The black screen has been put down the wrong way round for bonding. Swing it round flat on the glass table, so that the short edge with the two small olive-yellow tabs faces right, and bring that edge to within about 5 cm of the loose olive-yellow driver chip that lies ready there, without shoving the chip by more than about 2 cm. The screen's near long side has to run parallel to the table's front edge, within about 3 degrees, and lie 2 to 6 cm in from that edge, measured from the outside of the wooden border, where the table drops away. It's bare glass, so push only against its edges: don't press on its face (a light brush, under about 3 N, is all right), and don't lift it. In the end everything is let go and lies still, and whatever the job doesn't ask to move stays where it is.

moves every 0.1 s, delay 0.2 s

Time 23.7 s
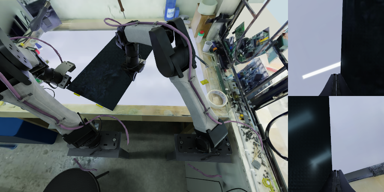C561 R480638350495597476591494458000 L394638348498592540590519460000

R516511510503492497500 L528511470493492494500
R517511510503491497500 L529511471493492494500
R517511510503491497500 L529511473493492494500
R517511510503491497500 L529510474493493494500
R517511510503492497500 L529510474494493494500
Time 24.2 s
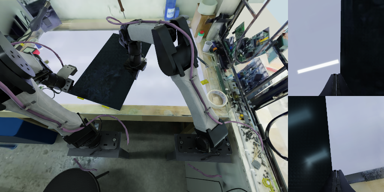C561 R484638352495597476594496467000 L399638341495592540593518469000

R517511510503492497500 L530510474494493494500
R517511510503492497500 L530510475494493494500
R517511510503491496500 L529510476494493494500
R517511510503491496500 L529510476494493494500
R517511509502491496500 L530510475494492494500
